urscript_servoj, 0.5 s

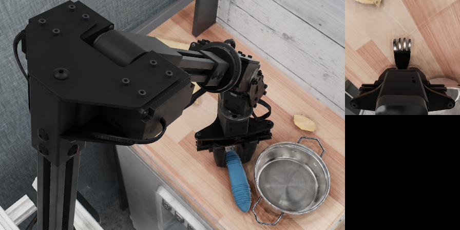R joints 7 16 32 -9 47 -45, 273 9 14, -8 -14 -99, 84 -55 1, 20. Camera 11 -149 609, 36 37 -86, 72 -69 0
servoj([0.1186, 0.2852, 0.5542, -0.1577, 0.8188, -0.7877])
rq_move(154)

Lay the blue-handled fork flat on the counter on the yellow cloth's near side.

servoj([0.1698, 0.2115, 0.5563, -0.1492, 0.8962, -0.7818])
rq_move(255)
